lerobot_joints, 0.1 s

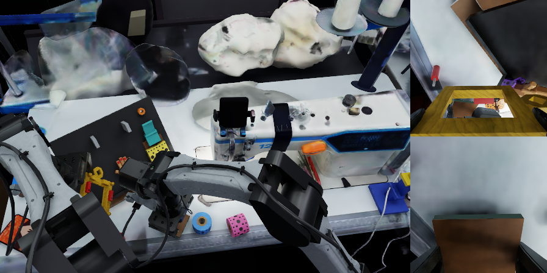R joints 58 127 99 -62 0 -2, 223 146 23, 0 -1 -100, 86 -50 1, 59. L joints 33 94 83 -80 15 -49, 262 327 155, 12 -24 -96, 98 -12 15, 82. Camera -95 109 820, 58 -7 -81, -13 -99 0
{"right_j1.pos": 58.3, "right_j2.pos": 126.7, "right_j3.pos": 98.8, "right_j4.pos": -62.5, "right_j5.pos": 0.3, "right_j6.pos": -1.6, "right_grip.pos": 60, "left_j1.pos": 33.3, "left_j2.pos": 94.1, "left_j3.pos": 82.7, "left_j4.pos": -80.3, "left_j5.pos": 15.5, "left_j6.pos": -48.9, "left_grip.pos": 83}

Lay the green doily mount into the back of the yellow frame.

{"right_j1.pos": 58.0, "right_j2.pos": 123.0, "right_j3.pos": 103.3, "right_j4.pos": -68.5, "right_j5.pos": -0.4, "right_j6.pos": -3.2, "right_grip.pos": 47, "left_j1.pos": 33.3, "left_j2.pos": 94.1, "left_j3.pos": 82.7, "left_j4.pos": -80.3, "left_j5.pos": 15.5, "left_j6.pos": -48.9, "left_grip.pos": 69}
